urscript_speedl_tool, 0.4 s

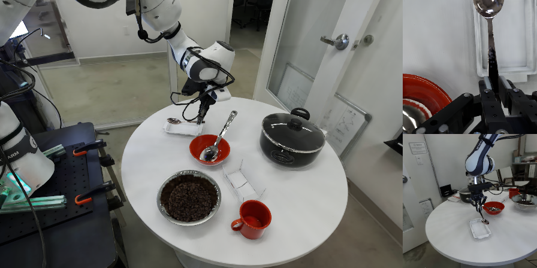R 7 571 770, -25 97 4, 18 1 98, 14. Camera 658, 2 64 77, 100 -3 0

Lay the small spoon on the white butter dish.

speedl(in_tool([0.020, 0.048, 0.042, -0.03, 0.08, -0.07]), a=5)
rq_move(255)
